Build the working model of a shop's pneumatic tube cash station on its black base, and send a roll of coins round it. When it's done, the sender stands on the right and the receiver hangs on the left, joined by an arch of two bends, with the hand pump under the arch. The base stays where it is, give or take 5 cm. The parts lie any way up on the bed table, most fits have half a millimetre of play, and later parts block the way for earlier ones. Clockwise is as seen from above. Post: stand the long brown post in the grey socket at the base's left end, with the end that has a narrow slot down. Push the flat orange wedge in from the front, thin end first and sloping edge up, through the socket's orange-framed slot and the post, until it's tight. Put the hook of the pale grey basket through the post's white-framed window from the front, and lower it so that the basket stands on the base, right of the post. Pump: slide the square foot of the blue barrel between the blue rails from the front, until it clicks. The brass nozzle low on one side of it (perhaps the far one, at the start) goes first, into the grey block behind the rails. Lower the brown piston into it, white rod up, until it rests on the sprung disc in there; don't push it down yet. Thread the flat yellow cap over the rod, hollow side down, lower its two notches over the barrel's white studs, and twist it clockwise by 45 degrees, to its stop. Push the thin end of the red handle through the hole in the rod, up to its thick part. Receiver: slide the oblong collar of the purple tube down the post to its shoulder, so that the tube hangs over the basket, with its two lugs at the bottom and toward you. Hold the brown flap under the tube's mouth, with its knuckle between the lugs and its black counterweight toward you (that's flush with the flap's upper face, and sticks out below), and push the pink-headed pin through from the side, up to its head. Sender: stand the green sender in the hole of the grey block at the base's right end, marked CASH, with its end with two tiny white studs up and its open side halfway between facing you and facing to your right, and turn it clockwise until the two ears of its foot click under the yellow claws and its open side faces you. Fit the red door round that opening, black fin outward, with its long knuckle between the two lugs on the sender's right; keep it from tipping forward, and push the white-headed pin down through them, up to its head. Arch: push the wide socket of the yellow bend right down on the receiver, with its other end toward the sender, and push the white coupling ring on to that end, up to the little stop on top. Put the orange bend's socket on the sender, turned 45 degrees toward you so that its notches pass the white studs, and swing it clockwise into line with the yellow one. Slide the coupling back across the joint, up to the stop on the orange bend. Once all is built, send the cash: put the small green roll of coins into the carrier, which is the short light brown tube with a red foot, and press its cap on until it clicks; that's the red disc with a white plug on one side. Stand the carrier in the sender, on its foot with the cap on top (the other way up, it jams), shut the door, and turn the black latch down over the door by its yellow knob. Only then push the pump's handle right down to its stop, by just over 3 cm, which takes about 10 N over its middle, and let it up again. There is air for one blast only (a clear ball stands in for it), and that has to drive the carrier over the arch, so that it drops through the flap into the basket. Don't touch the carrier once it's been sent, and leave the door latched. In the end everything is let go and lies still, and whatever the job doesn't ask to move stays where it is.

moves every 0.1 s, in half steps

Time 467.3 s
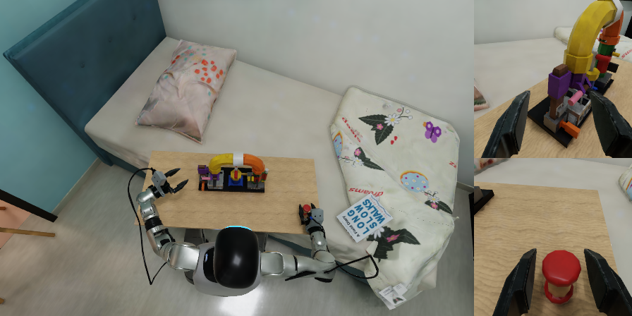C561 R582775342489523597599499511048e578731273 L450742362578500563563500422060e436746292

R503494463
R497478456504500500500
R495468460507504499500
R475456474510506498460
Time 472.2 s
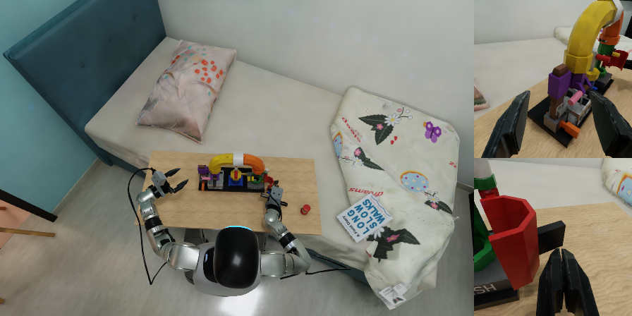C561 R551770363525522594597498475002e565755282 L450742362578500563563500422060e436746292

R499486511
R495486506
R495486506505498503500
R493486505505498503500
R493486505
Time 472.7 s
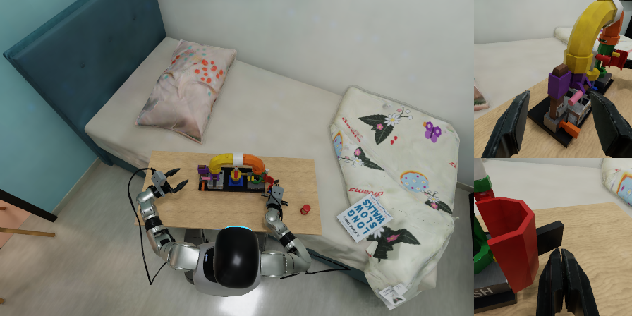C561 R552770363525522594597498475002e565754282 L450742362578500563563500422060e436746292

R493486505
R493486505
R493486505
R493486505
R493486505
R494488504
R495492502
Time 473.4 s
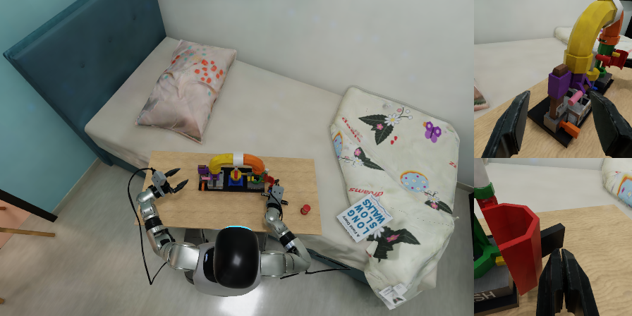C561 R551769364525521595597499475002e565754283 L450742362578500563563500422060e436746292

R496494500
R497496501
R497496501
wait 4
R498498495
R501498489
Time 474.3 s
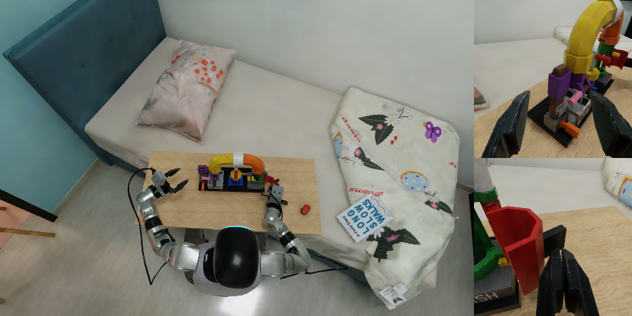C561 R551768364524520595597500475002e565754282 L450742362578500563563500422060e436746292

R495494464
R489490441
R504484424499508497537
R525480419500518496537
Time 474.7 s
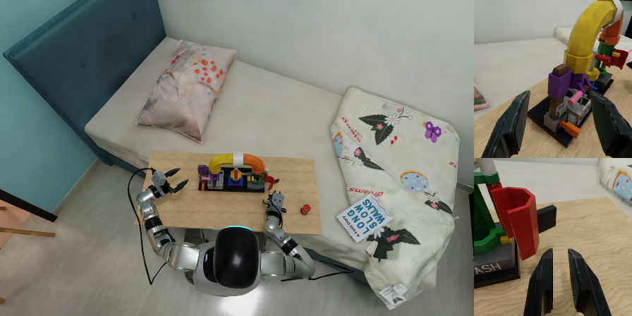C561 R552768353527523593596499472025e568752275 L450742362578500563563500422060e436746292

R566494412500532496523
R593510408499542497505
R605520414500544500500
R602520421502542501500
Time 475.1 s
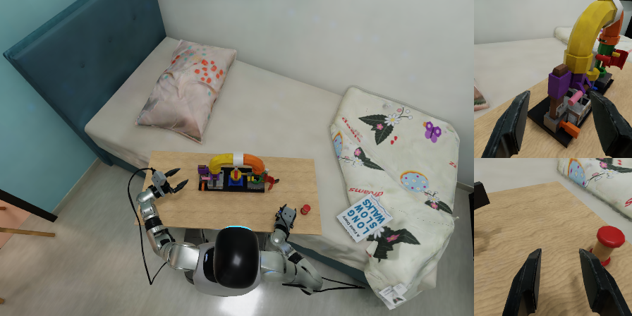C561 R567772336549526583587497450038e570748263 L450742362578500563563500422060e436746292

R580524442503532504500e491492451
R559528458503522504500e487502464
R530518479502510501500
R514508489
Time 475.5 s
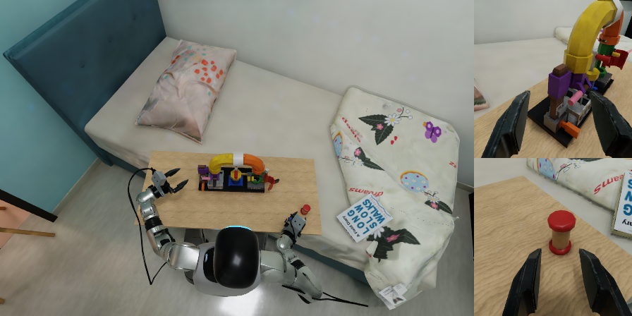C561 R576775330559526577579501439038e569747258 L450742362578500563563500422060e436746292

R503504495
R501506494
R501506494
R501506494
R501506494
R501506494
R501506494
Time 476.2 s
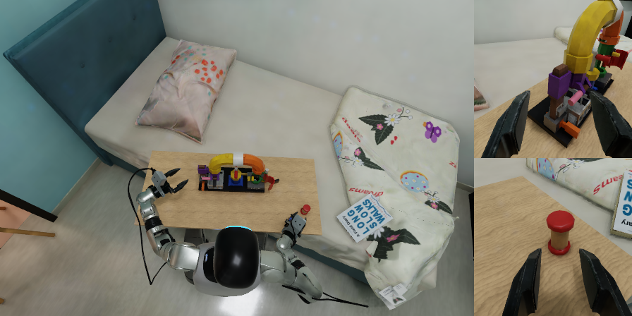C561 R576775330559526577579500439038e569747257 L450742362578500563563500422060e436746292

R500504496
R499504497
hold
R499504497
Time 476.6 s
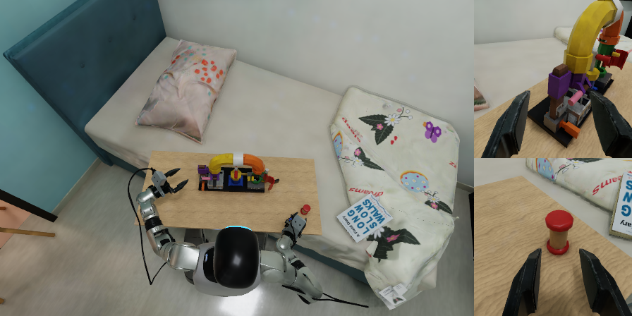C561 R577775329559526577579499439038e569747257 L450742362578500563563500422060e436746292

hold
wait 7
R511504514
R523506529502498501500
R530510535
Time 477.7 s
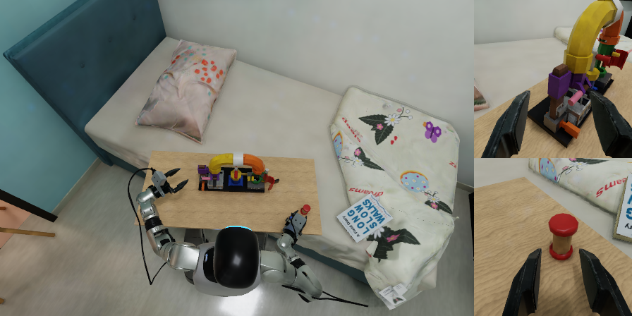C561 R578776332558525578580500441038e569747259 L450742362578500563563500422060e436746292

R531512531
R528510529
R527510527
R519508516497502501461
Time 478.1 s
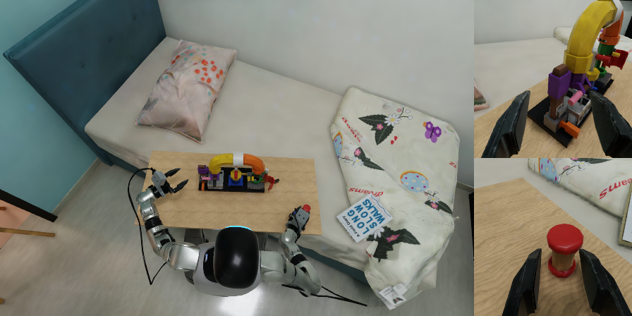C561 R582778337557525578581500441031e569749262 L450742362578500563563500422060e436746292

R513504506499502502461
R506500501499502502476
R506498501500502500478
R506498501500502500478
R504498500500502500478
R506500501
R506500501
R506500501
R504500500
R504500500
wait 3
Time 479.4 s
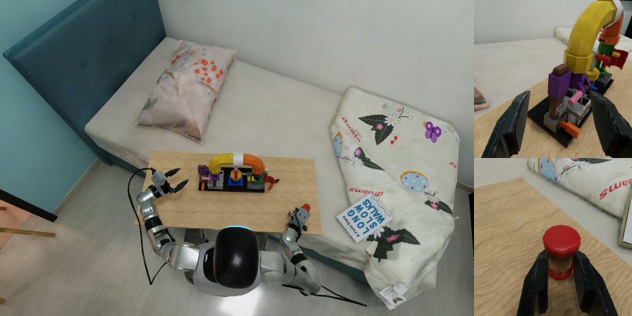C561 R583778338557525578581499441023e569749263 L450742362578500563563500422060e436746292

hold
hold
hold
hold
R496474500
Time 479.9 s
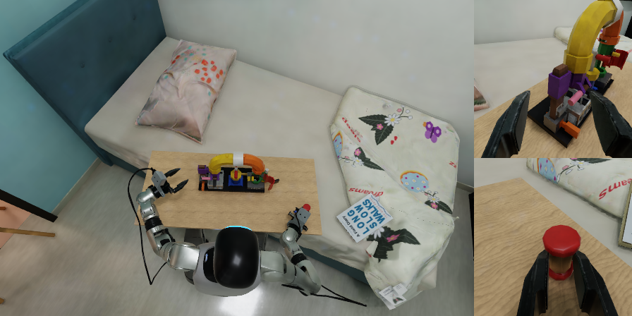C561 R583778338558526577580499440023e570748263 L450742362578500563563500422060e436746292

R492448498499496502490
R445442495497480510490
R402452491496468518490
R363464505496456521490
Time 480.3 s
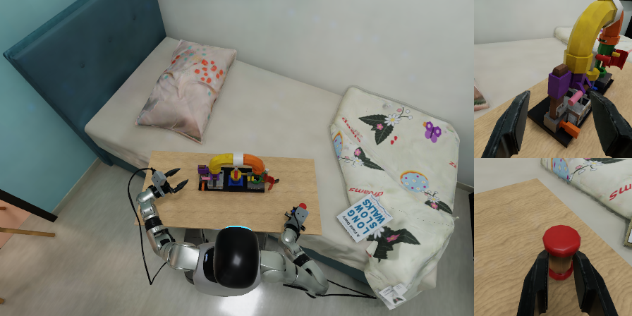C561 R573770337547531582586502450023e573743262 L450742362578500563563500422060e436746292

R351468522500452518490
R344478534501450512490
R346486535500450504490
R350492541502452496490
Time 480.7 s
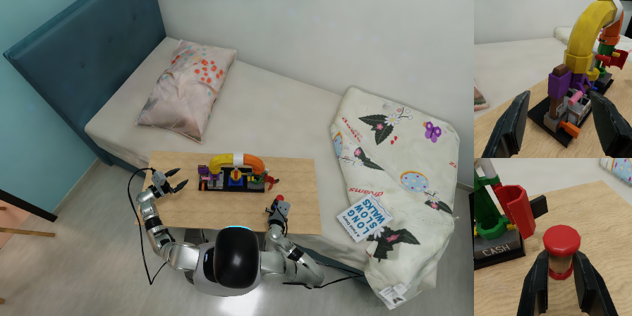C561 R547764344520531593596511476023e571748270 L450742362578500563563500422060e436746292

R354494546503454490490
R386502555504464482490
R419510560505472476490
R460514558503486481490
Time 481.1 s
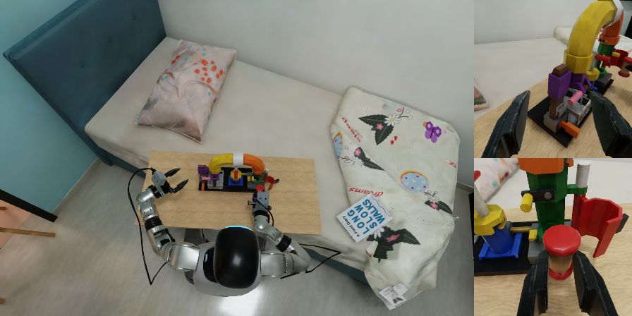C561 R529763355503526597600504496023e564755283 L450742362578500563563500422060e436746292

R485510553502494487490
R498506530501498494490
R498502513
R496496503
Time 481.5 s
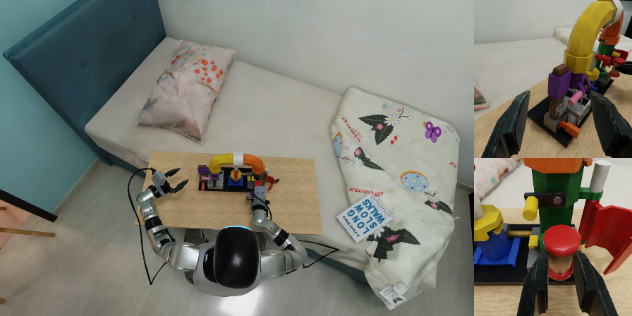C561 R528765360503527596600500497023e562756287 L450742362578500563563500422060e436746292

R495494502
R495492502
R495492502
R495492502
R495492502
R495492502
R495492502
R495492502
R495492502
R496494500
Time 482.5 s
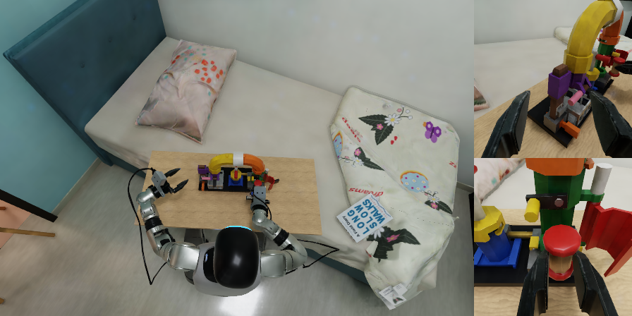C561 R528764361502526597600499498023e562756288 L450742362578500563563500422060e436746292

R497496501
R497496501
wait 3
R497498505
R499498511
R503500517
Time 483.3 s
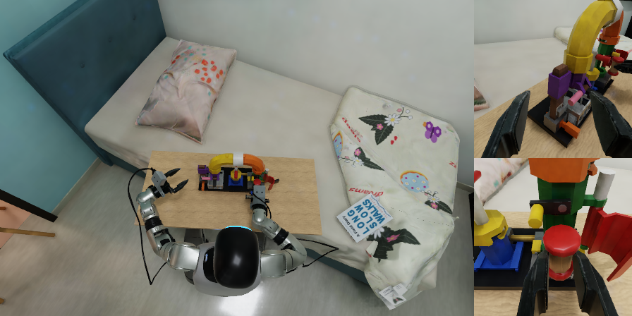C561 R527764362501525597600500499023e561756289 L450742362578500563563500422060e436746292

R504504518501500498490
R503504513
R504502506
hold
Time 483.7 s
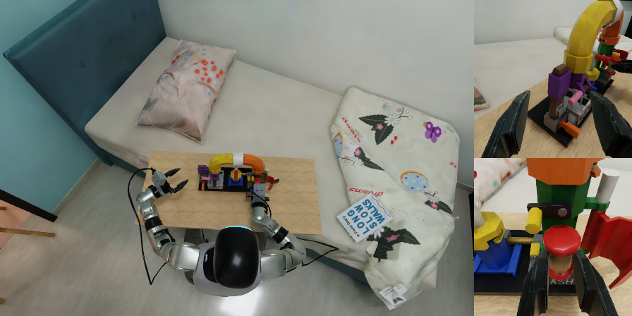C561 R527764364501525597600499499023e561756290 L450742362578500563563500422060e436746292

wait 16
R498498499
R499496497
R499496497
R496496498
hold
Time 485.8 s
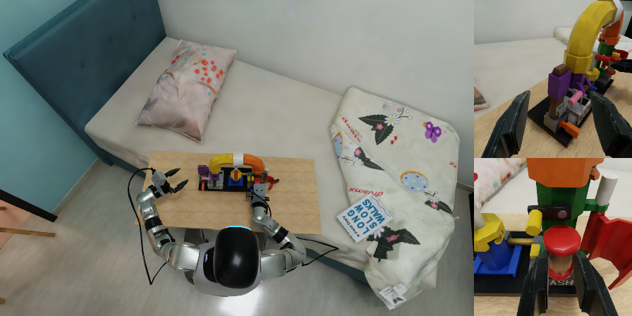C561 R528764364502524597600499499023e561756290 L450742362578500563563500422060e436746292

hold
hold
hold
R498500508
R498500517
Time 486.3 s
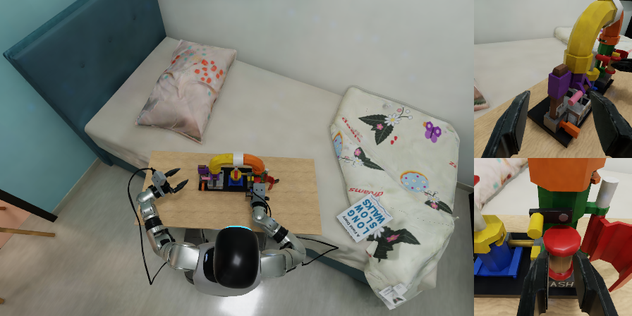C561 R527763364501524597600498499023e561755290 L450742362578500563563500422060e436746292

R502502523
R504506524
R504506524
R503504526
